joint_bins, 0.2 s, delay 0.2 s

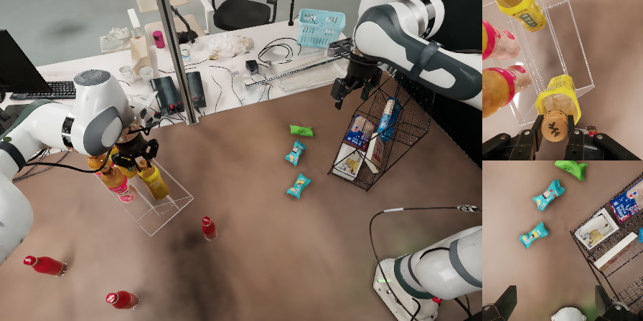R joints 8 -2 1 -93 -1 83 4, 497 -456 450, -16 -3 -99, 5 -100 2, 88. L joints -21 14 -11 -91 4 104 -43, 552 217 338, -2 1 -100, 19 -98 -1, 30. Camera 52 55 1047, 50 -17 -85, -31 -95 0

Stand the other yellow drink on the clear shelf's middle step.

128 128 128 128 128 128 128 255 129 127 128 124 128 131 128 0
